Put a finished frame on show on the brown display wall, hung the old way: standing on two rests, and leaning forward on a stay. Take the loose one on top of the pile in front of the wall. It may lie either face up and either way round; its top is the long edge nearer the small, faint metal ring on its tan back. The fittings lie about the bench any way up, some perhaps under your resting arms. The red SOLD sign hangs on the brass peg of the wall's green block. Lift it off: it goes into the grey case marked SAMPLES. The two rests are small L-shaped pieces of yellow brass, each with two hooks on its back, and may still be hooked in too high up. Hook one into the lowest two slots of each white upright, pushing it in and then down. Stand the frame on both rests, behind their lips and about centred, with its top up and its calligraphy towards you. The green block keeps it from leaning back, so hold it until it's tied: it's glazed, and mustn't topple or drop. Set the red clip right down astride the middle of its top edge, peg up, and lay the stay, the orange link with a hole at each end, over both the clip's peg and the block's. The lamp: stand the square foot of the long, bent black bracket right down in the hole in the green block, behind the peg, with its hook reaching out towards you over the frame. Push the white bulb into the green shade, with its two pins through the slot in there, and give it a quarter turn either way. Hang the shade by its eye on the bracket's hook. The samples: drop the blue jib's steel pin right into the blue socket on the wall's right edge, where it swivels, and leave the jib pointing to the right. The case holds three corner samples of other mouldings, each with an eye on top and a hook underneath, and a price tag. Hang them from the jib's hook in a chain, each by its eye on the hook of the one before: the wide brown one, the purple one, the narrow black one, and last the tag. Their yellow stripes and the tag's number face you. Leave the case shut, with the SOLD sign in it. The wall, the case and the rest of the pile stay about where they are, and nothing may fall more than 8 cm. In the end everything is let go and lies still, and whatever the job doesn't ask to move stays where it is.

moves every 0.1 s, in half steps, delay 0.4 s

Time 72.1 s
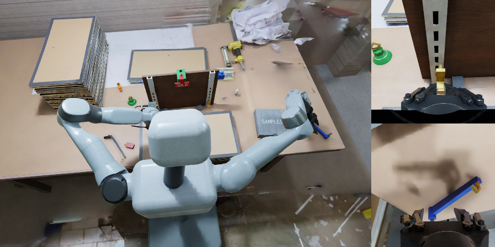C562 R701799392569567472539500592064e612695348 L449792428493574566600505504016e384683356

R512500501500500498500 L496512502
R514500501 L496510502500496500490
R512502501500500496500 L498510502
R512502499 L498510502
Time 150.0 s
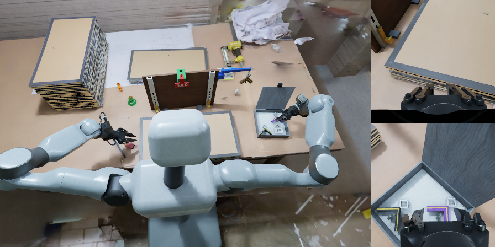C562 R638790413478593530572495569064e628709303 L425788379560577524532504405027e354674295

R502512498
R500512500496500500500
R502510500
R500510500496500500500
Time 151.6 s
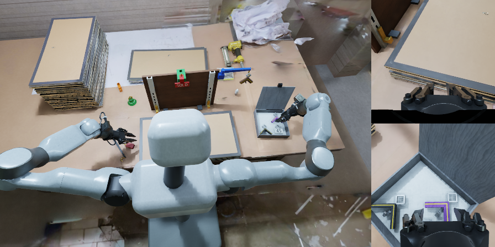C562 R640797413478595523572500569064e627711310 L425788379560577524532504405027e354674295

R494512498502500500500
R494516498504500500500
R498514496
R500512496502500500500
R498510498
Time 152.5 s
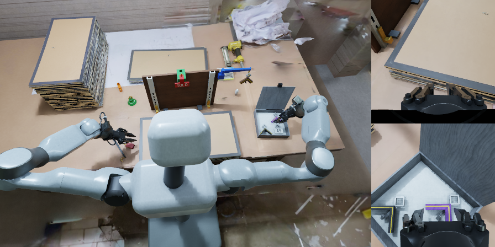C562 R638800414478594525572498569064e627711309 L425788379560577524532504405027e354674295

R498510502
R496510502
R498510502
R498510502
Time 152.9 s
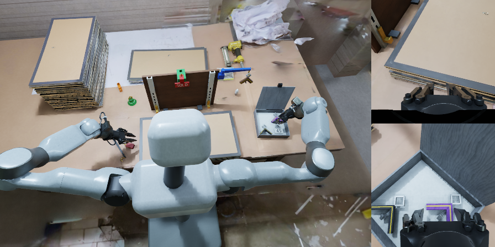C562 R638802414478594526572498569064e627710308 L425788379560577524532504405027e354674295

R498510502
R498510504
R500506502
hold
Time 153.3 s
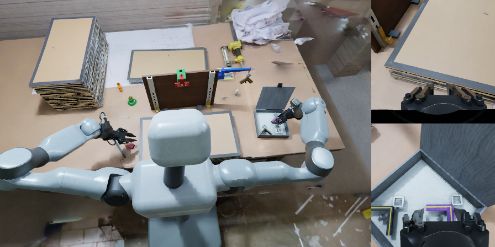C562 R638804414478594526572498569064e627711309 L425788379560577524532504405027e354674295

hold
hold
R500500500500500500460
R500500500500500500460
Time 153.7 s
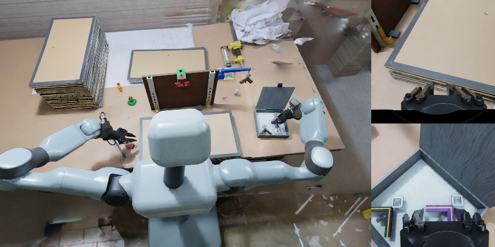C562 R637805415478594526572498569064e627711310 L425788379560577524532504405027e354674295

R500500500500500500460
R500500500500500500460
R500500500500500500460
hold
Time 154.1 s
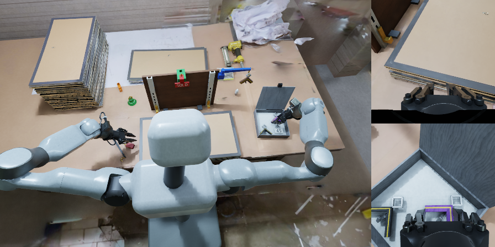C562 R637805415478594526572498569055e627711310 L425788379560577524532504405027e354674295

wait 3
R498454494502502500490
R493408486
R468400502518510499490
R443418516530518496490
R448452502522512494490
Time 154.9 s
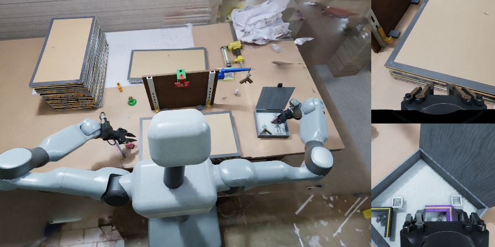C562 R637804414478594525572498569055e627710308 L425788379560577524532504405027e354674295

R466474497516506497490
R476484500514504497490
R476484500514504497490
R474484502514504497490
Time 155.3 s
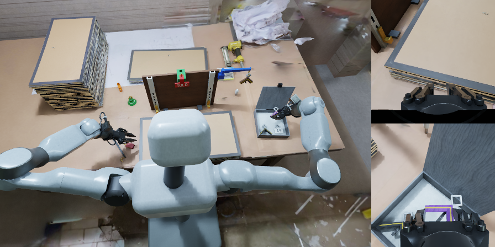C562 R630788416483591538578489562055e627708296 L425788379560577524532504405027e354674295

R484490499508502497490
R484490499508502497490e496486480
R480486506514502497490e494482474
R474488502516502495490
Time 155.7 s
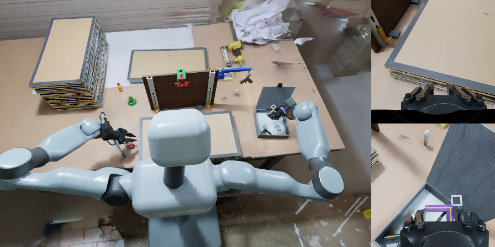C562 R625785417487586549579480557055e627707288 L425788379560577524532504405027e354674295

R476488502516502495490
R478492500512500497490
R480488502512502497490
R478486504516502497490
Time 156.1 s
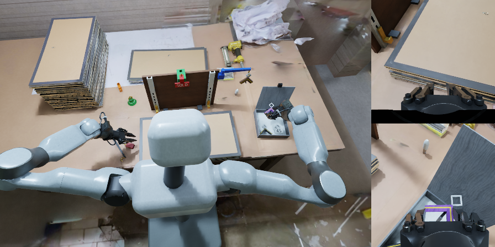C562 R621782419490582556580473554055e626705283 L425788379560577524532504405027e354674295

R472486504518500497490e492486475
R474488502518500497490e492484477
R474492502518498495490
R474492502518498495490
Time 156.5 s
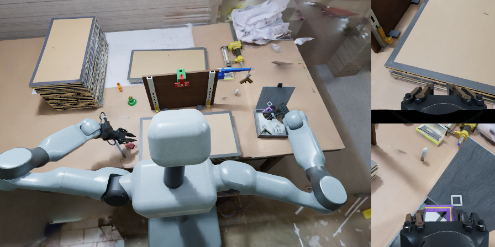C562 R617780420493576565580465550055e625705278 L425788379560577524532504405027e354674295

R474492502518498495490
R476490502516500497490
R476492502516498497490
R474488506520496496490
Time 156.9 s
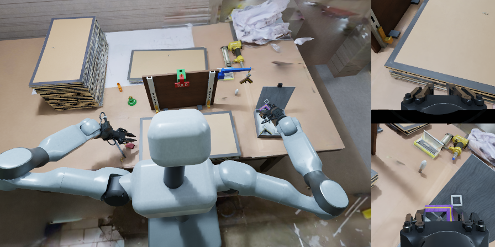C562 R612777422495566575578456544055e623703274 L425788379560577524532504405027e354674295

R474490506520498496490
R478492504514498497490
R476492504514496497490
R477486508520496496490
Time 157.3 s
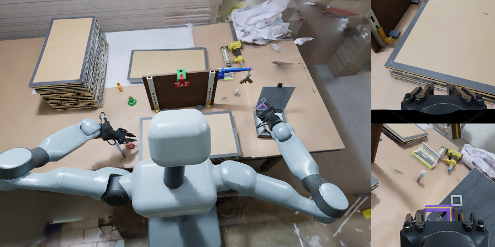C562 R607774424496555583576448539055e623703271 L425788379560577524532504405027e354674295

R472490506520496498490
R476496504514496499490
R476494506514496499490
R475488510520496498490
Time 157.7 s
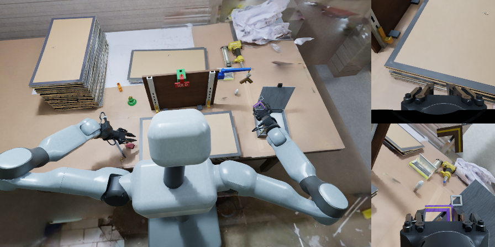C562 R603771426496544590574441533055e623703271 L425788379560577524532504405027e354674295

R471490510520494498490
R476496506514494499490
R481492507514496499490
R479486510518496499490
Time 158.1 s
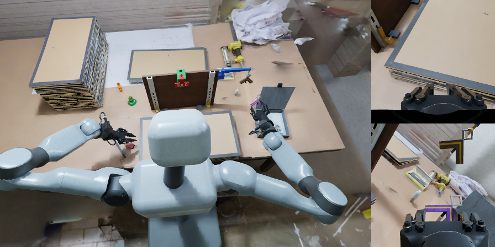C562 R598768428494532595572436526055e623704272 L425788379560577524532504405027e354674295

R473488512520494498490
R477494510516494499490
R469488512522492500490
R461474517530488500490
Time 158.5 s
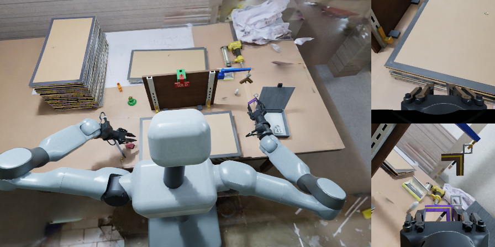C562 R594766429491519598570432520055e624705276 L425788379560577524532504405027e354674295

R453476520532486502490
R454472524532486504490
R466490523518490503490
R481500519506494502490
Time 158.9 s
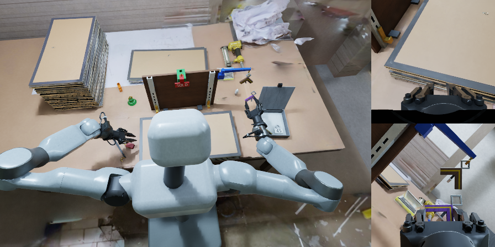C562 R588761432486502599569429511055e626707284 L425788379560577524532504405027e354674295

R489496515
R493494513504498500490
R495494512
R495496510504498500490
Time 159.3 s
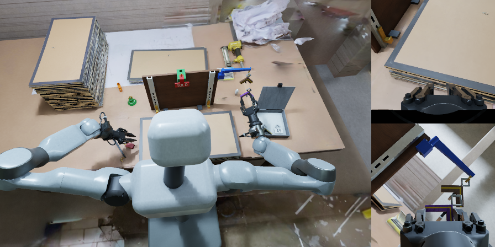C562 R581756435479484597570429503055e628709298 L425788379560577524532504405027e354674295

R495496510
R495498510
R495496510504498500490
R497494510
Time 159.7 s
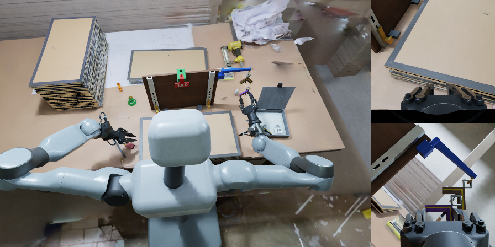C562 R580755438478482596570429503055e628710301 L425788379560577524532504405027e354674295

R495498510
R495496508502500502490
R495494510504498502490
R495496510
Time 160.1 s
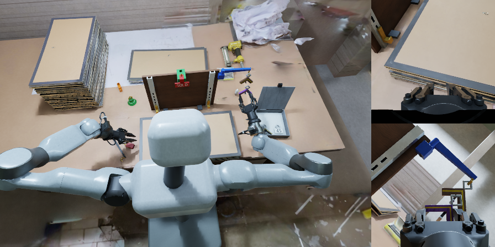C562 R580755439477480595570429502055e627710304 L425788379560577524532504405027e354674295

R497498510
R496498506
R498496502
R500496502
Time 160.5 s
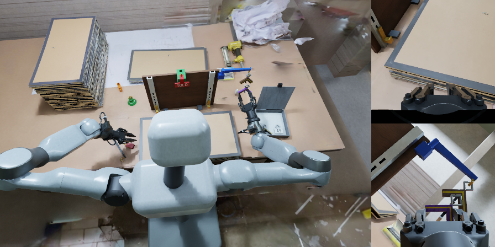C562 R579754441477478595571430501055e627711307 L425788379560577524532504405027e354674295

hold
hold
hold
hold
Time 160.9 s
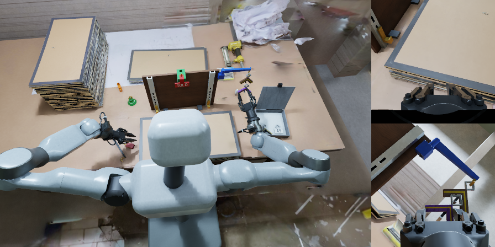C562 R579754442476478595571430501055e627711308 L425788379560577524532504405027e354674295

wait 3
R502500506
R503500510
R501500512
R499500512
R497500512
R495500510
R495500510
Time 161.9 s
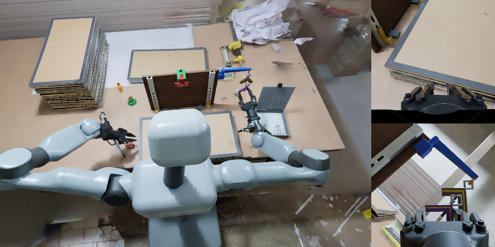C562 R580754443477478595571429501055e627711308 L425788379560577524532504405027e354674295

R495500508
R495502508
R495504508
R497504508
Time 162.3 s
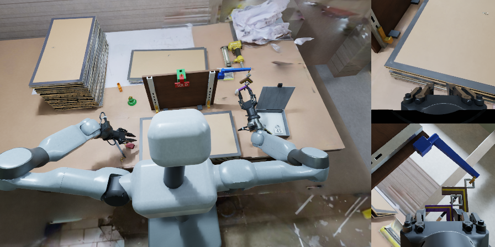C562 R580754445477478595571429501055e627711310 L425788379560577524532504405027e354674295

R496504506
R496506506
R496508506
R496512504
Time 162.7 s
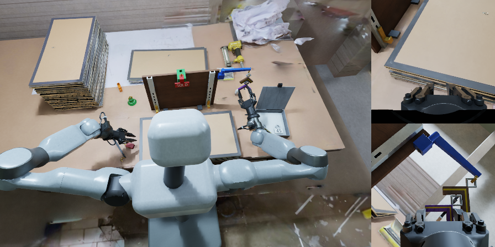C562 R579754447477478595571429501055e627711312 L425788379560577524532504405027e354674295

R496510502
R496508500
R498506500
R498506498
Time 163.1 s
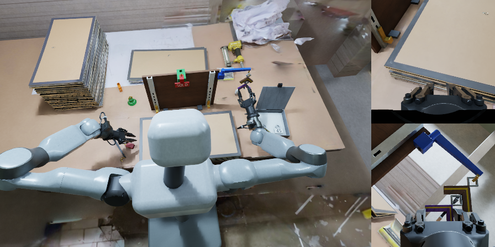C562 R579755448477477595571429501055e626712314 L425788379560577524532504405027e354674295

R498504498
hold
hold
hold
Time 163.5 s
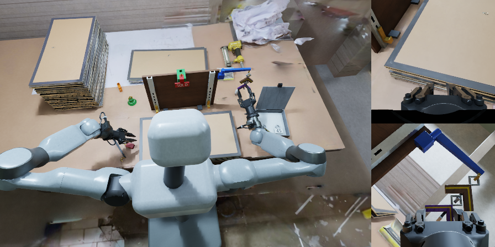C562 R579756449477477595571429501055e626712315 L425788379560577524532504405027e354674295

R498502500500500500514
R498500500502500500510
R503504488502500500508
R506508477
R512510471
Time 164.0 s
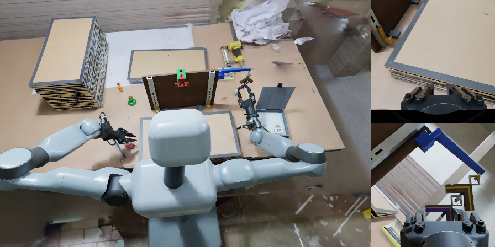C562 R579756449477478595571430501056e626712315 L425788379560577524532504405027e354674295

R512508471
R512508471
R510504479
R508498479
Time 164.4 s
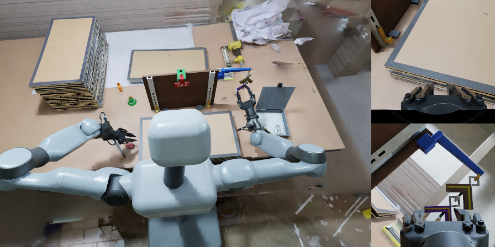C562 R579757446476477594571429501064e626712314 L425788379560577524532504405027e354674295

R508492475
R510492471
R510492471
R510492475
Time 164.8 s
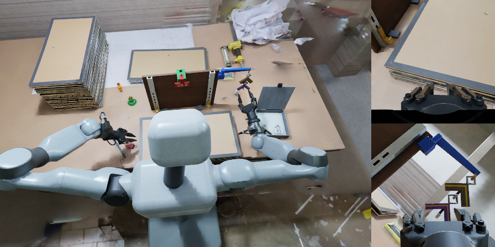C562 R580758441476477594571429501064e627711310 L425788379560577524532504405027e354674295

R508492477
R507494485
R506468467
R506444447
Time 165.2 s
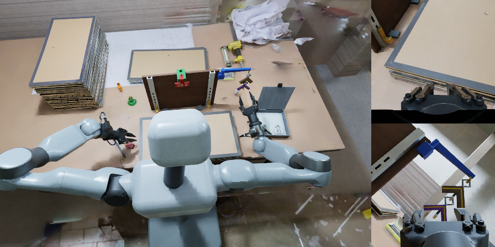C562 R581757436476477594571429501064e627710305 L425788379560577524532504405027e354674295

R515454461
R515478487
R504492500
R502494500
